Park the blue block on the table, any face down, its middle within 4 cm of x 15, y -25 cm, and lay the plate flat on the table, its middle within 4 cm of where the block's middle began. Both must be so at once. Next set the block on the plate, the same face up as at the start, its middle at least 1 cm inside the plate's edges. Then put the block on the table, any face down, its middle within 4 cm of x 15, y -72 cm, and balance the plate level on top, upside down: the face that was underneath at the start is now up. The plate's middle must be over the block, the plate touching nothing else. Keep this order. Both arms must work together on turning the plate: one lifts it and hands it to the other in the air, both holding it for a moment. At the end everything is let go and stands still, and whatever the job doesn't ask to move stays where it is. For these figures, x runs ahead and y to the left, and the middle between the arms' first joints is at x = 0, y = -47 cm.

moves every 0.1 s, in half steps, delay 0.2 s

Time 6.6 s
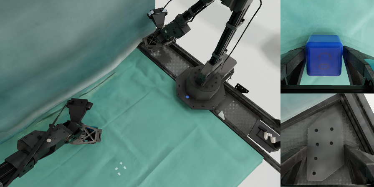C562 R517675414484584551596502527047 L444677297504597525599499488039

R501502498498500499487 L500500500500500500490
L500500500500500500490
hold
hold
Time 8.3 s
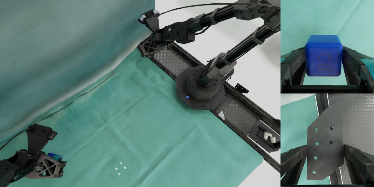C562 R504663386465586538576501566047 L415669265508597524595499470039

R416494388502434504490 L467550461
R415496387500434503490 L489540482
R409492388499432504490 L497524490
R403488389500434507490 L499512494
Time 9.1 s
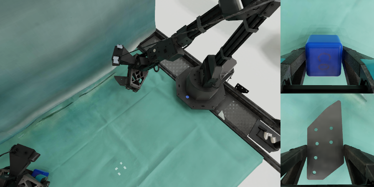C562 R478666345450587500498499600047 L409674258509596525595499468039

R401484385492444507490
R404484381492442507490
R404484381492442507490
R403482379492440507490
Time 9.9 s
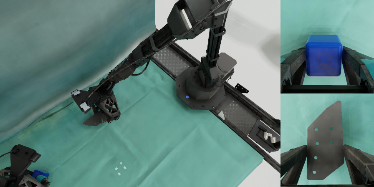C562 R451671306466586462429503570047 L409675258509597524595499468039

R459532465497484508490
R470514483497494508490
R473490493496500509490
R478478496497500508490
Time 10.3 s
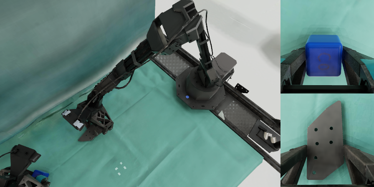C562 R448678300471586458422504562047 L409675258509597524595499468039

R480478497498500506490
R483480500498500506490
R481478499498500506490
R484478498498500506490
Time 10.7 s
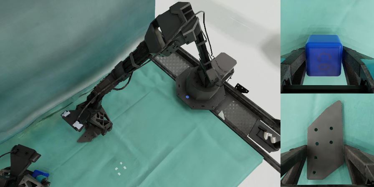C562 R447678299470585457421503562047 L409675258509597524595499468039

R487482500
R490486500
R493488502
R496488499
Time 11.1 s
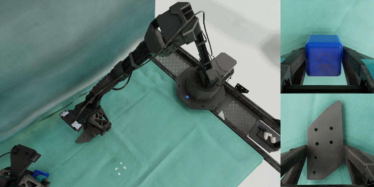C562 R446677299469585457421503562047 L409675258509597524595499468039

R496490502
R497492500
R497494500
R499496502
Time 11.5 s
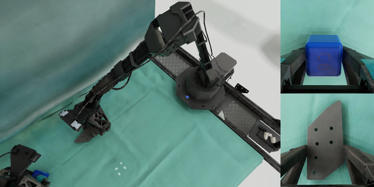C562 R446676299469585457421502562047 L409675258509597524595499468039

hold
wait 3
R500508500 L500506500
R500514500 L500512500
R500518500 L500518500
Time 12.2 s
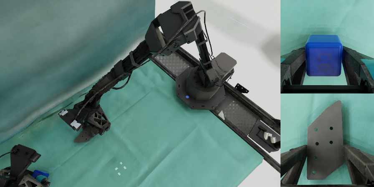C562 R445676299468584457421502562047 L409675258509597524595499468039

R502526501 L498520499
R504528501 L498514499
R506526502 L498508496
R508522503501500496514 L498504496500500500518
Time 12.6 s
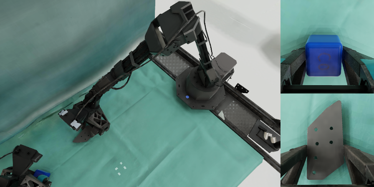C562 R444676299467584456421501562047 L409677258509596525595499468039

R508522503501500496510 L498504499500500500518
R509522502501500496508 L498504499499500502513
R509522502 L498504499
R509518502
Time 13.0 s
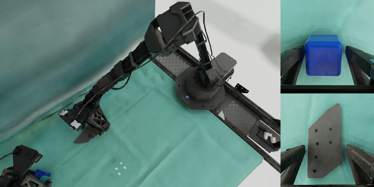C562 R444677299467584456421501562055 L409678258509596525595499468055

R507512500
R504508501
R504506501
R504504501
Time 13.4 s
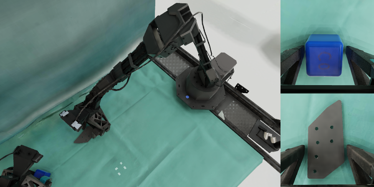C562 R445678299468584457421502562055 L408678258509597524595500468055

R504480501
R504458501
R503438500
R497422498
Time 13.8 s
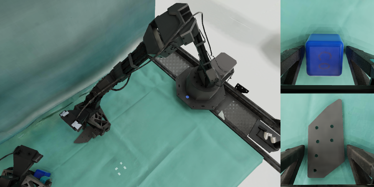C562 R446678299469585457421503562055 L408678258508597524595500468055

R492436497
R488456496500500507500
R485468496500500507500
R486472495498500506500
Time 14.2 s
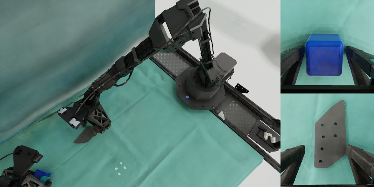C562 R447671300471586457421504562055 L408678258508597524595500468055

R485470494498500506500
R485470494498500506500
R489476494
R495488496
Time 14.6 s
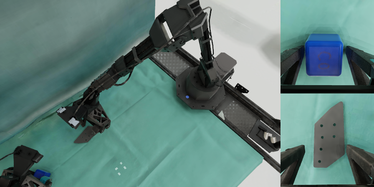C562 R446669299469585457421502561055 L408678258508597524595500468055

R497494498
hold
hold
hold
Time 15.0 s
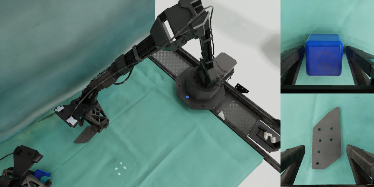C562 R445668299468585457421502562055 L408678258508597524595500468055

hold
R528494523501506498500 L500498500501500498472
R555488546505512496500 L500498500501502498472
R582486571508516493500 L498500499500500500483
R594490585510518490500 L498500499500500500489
R601494589510520487500 L505470506500504500489
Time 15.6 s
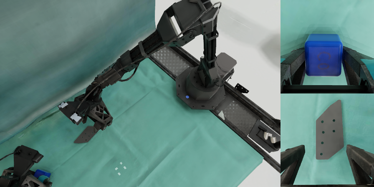C562 R452664304467585460424501565055 L409678258509597524595499468039

R603496589510520487500 L512440514500508500490
R598498583510518487500 L542436554503524500490
R590502574508516489500 L573450586503542500490
R560510547507508490500 L596472606501554498490
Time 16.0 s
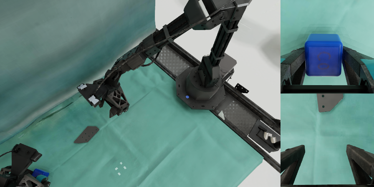C562 R467660319466589468433501574055 L410671261510597523593500463039

R534516525503504492500 L604486615500556497490
R520522510503500492500 L599498611500550497490
R515522506500500493500 L597504604501544498490
R514522505500500493500 L583514583501530498490
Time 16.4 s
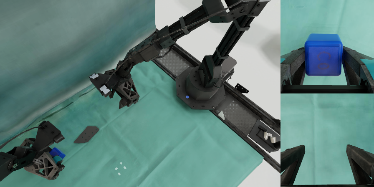C562 R473658324466590471435500576055 L426669280517597519575499434039

R514522505500502493500 L570522567501518498490
R509518504 L545512541501508498490
R506514505 L523500519
R503510502 L512490511
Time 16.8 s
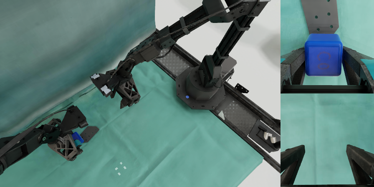C562 R474659324467590471436501577055 L438674291519597515566499425039

R502506501 L508488509
L507490508
L507490508
L506490505
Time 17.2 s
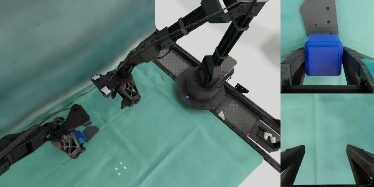C562 R475661324468591472436502577055 L438674292519597515565499424039

L505494504
L504494501
L502496501
L502496501
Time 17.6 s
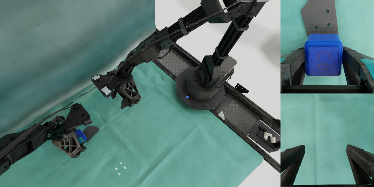C562 R475661324468591472436502577055 L439673292520597516565499424039

hold
L499496502
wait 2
L506502509
L513508520501502498490
L519514524
L521522523499504502490
L515524514
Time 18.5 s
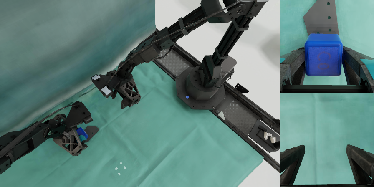C562 R475661325468591472436502577055 L441673296521596517564500424039

L508524506
L503524502
L500524503
L499518502
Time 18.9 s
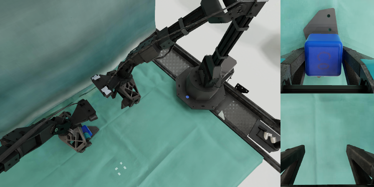C562 R475661325468591472436502577055 L443675297521597516564499423039

L499512502
L498510499499500502518
L498510499500500500518
L498510499500500500513
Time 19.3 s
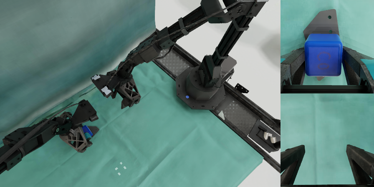C562 R475661325468591472436502577055 L443676297521596517564500423049

L498510499
L498510496
L498508496
L497504498
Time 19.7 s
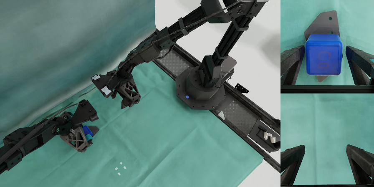C562 R475661325468591472436502577055 L443677298521596517564500423055

L497504498
L498504496
L498474496
L498442499
L497416500
L501396506
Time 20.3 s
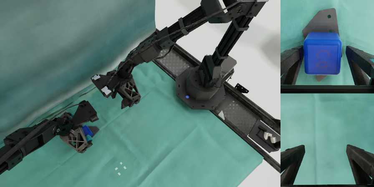C562 R475661325468591472436502577055 L442674296520597514563498422055

L473416473503492500500
L445440437500486503500
R477498481 L419466405498482503500
R453498460 L404482394496480505500
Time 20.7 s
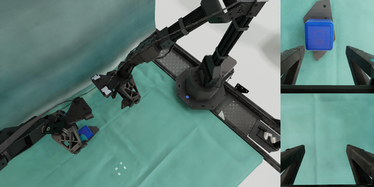C562 R475661325468591472436502577055 L439664290519597514565499424055

R430492440 L397490391496478505500
R421488432 L396492388496478505500
R418488429 L411494399496480505500
R417486431 L423496413496482505500
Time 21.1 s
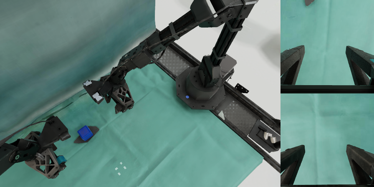C562 R465662316470591472437503578055 L421661268514598513574499433055

R417486431 L452500450498488503500
R415484430 L475502479499494502500
R420484433 L489504494
R426482435 L493502500
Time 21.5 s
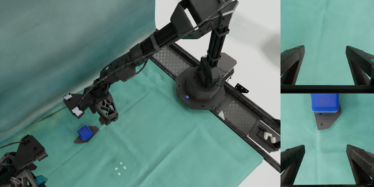C562 R453662306470591472437503577055 L414661260512598513577499436055

R451482456 L493502500
R473482475 L493502500
R486480489 L496502499
R489480492
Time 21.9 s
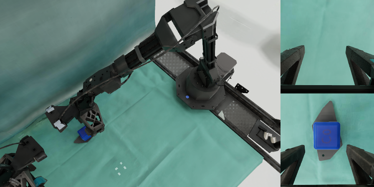C562 R446662299471592472436503577055 L414661260512598513578499437055

R489480492
R489480492
R492484491
R495488494
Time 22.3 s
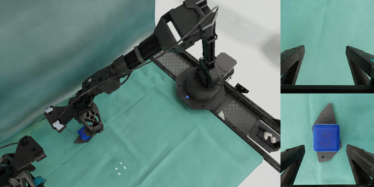C562 R445661299470591472436502577055 L413661260512598513578499437055

R497492498
R498494499
R497494500
R497494500
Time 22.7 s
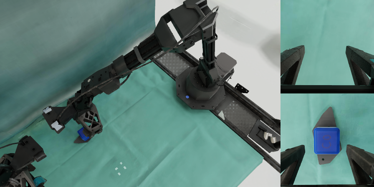C562 R444661298469591472436502577055 L413661260512598513578499437055

R497494500
R499494502
R499496502
R499496502
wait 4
R494514495
R486528489
R487544490
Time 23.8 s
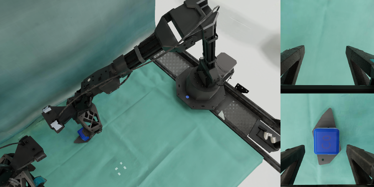C562 R444660298468591472436502577055 L413661260512598513578499437055

R496558492
R502562494
R506564495
R511568498504498495500
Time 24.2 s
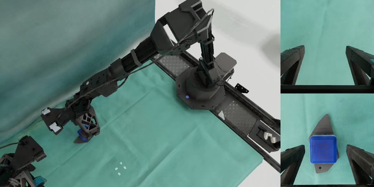C562 R441664297466590471437501577055 L413661260512598513578499437055

R516570499502498494500
R517556497502498494500
R517542497503498492500
R516532499503498492500
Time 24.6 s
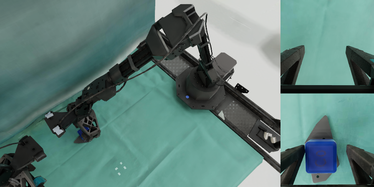C562 R440671297466589471437501578055 L413661260512598513578499437055

R518530499503498492500
R516528499502498494500
R516526499502498494500
R513520500
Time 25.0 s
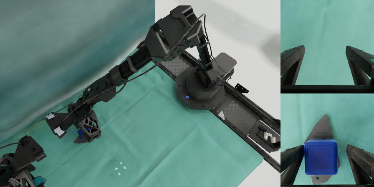C562 R441672297466590471437501577055 L413661260512598513578499437055

R510514500
R506508499
R503504500
R500500500
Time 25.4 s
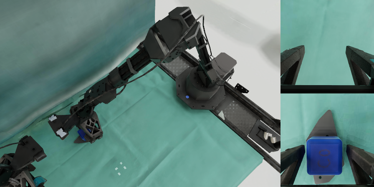C562 R442675297468591472436502577055 L413661260512598513578499437055

hold
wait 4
R499500502500502500472
R500500500500502500472
R499498502500502500484
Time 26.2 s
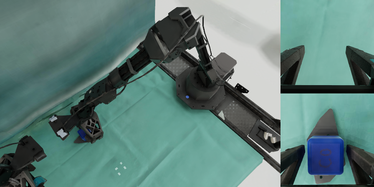C562 R442675297469591472436502577044 L413661260512598513578499437055

R499500502500502500489
R500498500500500500489
R501500498500500500489
hold
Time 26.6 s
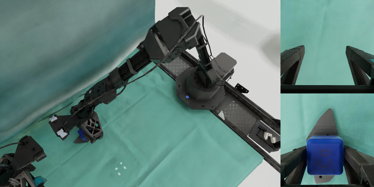C562 R442675297469591472436502577040 L413661260512598513578499437055

hold
R506472505
R514444511500502500490
R547438537499508502490
R575442560499512504490
R598464583499518504490 L523508529
R604478595498522503490 L544516558
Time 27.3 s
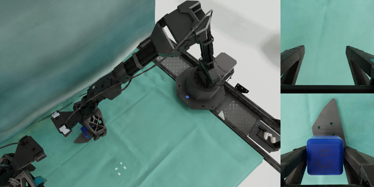C562 R451668301469591473438502578040 L413661260512598513578499437055

R609488598499522502490 L572522591
R612492598499520502490 L592524608
R615496597500518503490 L600526617
R616498596500520503490 L601526619
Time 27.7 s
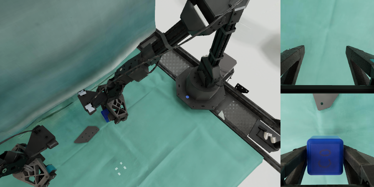C562 R472665319465591477449502586040 L424666275511599512579499439055

R607508587500518500490 L590528604
R601518582501516498490 L579528591
R570540557501512498490 L553530559
R542556534498510499490 L535534533
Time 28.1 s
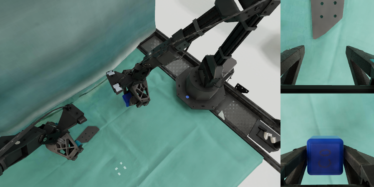C562 R490666333462590481458501591040 L438673292511599512579499438055

R519546514 L521518515
R511528508498506496490 L516500512
R508514506 L514488508
R508512506 L514486508
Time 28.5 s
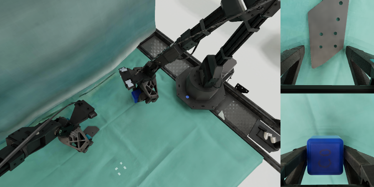C562 R493671336460590481460501592040 L439678294511599511579499438055

R508512506 L514486508
R508510506 L514486505
R505508504 L510488503
R503506502 L508490503
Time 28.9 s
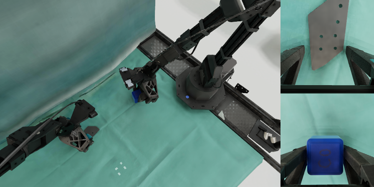C562 R494672336461590482461502592040 L440678294511599512578499438055

R503504500 L504490505
L502492504
L500492503
L502494501
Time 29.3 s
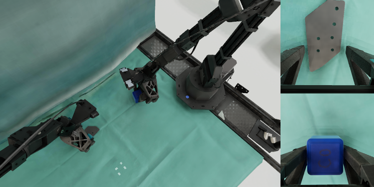C562 R494672336462591482461502592040 L441677295511599512578499438055

L500494500
hold
hold
hold
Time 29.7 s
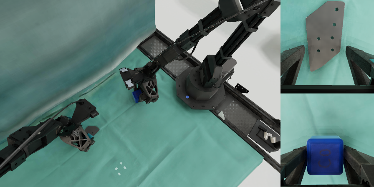C562 R494672336462591482460502592040 L441676295512598513578499438055

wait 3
R502506501
R499510502
R500516500
R500516500
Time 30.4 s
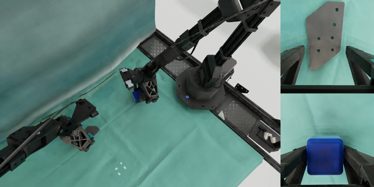C562 R494674336462591482460502592040 L441676295512598513578499438055

R500512500 L500510500
R500506500 L498520499
R500502500500500500517 L500526497
R502500501501498498517 L498530493
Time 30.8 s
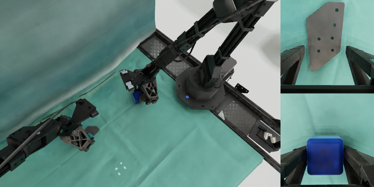C562 R494675336462591482461502592040 L441676296512598514578499438055

R503500500501498498513 L494530491
L496526489
R503462500 L496522489
R506426502 L496522489
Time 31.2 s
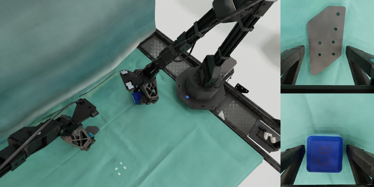C562 R494676337462591482460501592055 L442677296513598515578500438055

R516408512 L496522489
R526408522504496505500 L496522489
R519440519504498505500 L496518492
R504470511 L498510496
